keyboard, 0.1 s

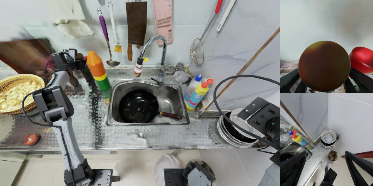R 363 312 128, 60 64 48, 62 0 -78, 97. L -433 519 673, 7 35 93, 100 0 -7, 68. Camera 695, -1 80 60, 100 2 0

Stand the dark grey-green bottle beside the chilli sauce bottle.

L> f13 k1 x23
